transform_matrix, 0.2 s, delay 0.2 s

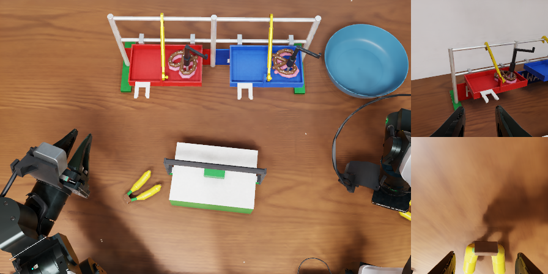R 198 -363 46, -13 -31 -94, 93 -38 0, 44. L 257 257 239, 93 -36 -3, -36 -93 0, 24. Camera 28 32 901, 33 1 -94, 1 -100 -1
right matrix: 0.352 0.927 -0.131 0.198 0.872 -0.376 -0.315 -0.363 -0.341 -0.003 -0.940 0.046; gripper: 0.044
left matrix: 0.032 -0.356 0.934 0.257 -0.008 -0.935 -0.356 0.257 0.999 0.004 -0.033 0.239; gripper: 0.024

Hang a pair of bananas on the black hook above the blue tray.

right matrix: 0.352 0.927 -0.130 0.196 0.871 -0.375 -0.318 -0.368 -0.344 -0.001 -0.939 0.033
left matrix: 0.033 -0.355 0.934 0.257 -0.008 -0.935 -0.355 0.257 0.999 0.004 -0.034 0.239
